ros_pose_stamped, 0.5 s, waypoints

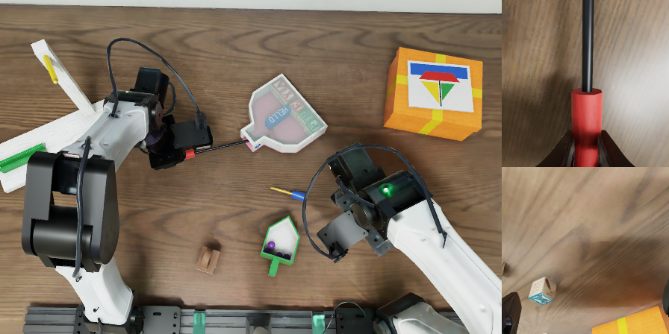R 199 -201 116, 15 -22 -96, 80 60 -2, 90. L 348 177 34, 4 -21 -98, -96 -26 2, 16. Camera 27 30 892, 33 -1 -95, 1 -100 2
right_pose: {position: {x: 0.1987, y: -0.2010, z: 0.1156}, orientation: {x: 0.443, y: 0.886, z: -0.067, w: 0.117}}
right_gripper: {position: 0.0898}
left_pose: {position: {x: 0.3483, y: 0.1767, z: 0.0339}, orientation: {x: 0.790, y: -0.603, z: 0.080, w: 0.073}}
left_gripper: {position: 0.0163}

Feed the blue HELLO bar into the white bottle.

right_gripper: {position: 0.0904}
left_pose: {position: {x: 0.3529, y: 0.1737, z: 0.0333}, orientation: {x: 0.782, y: -0.613, z: 0.088, w: 0.073}}
left_gripper: {position: 0.0000}
